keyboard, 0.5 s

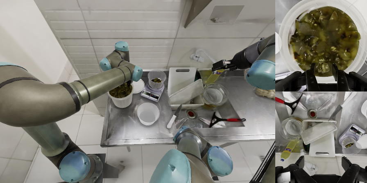R 429 400 443, -1 86 50, -100 2 -5, 88. L -83 665 577, 0 100 0, -77 0 64, 43. Camera 828, 0 80 60, 100 0 0

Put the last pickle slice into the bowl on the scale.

L> r5 s1 x19
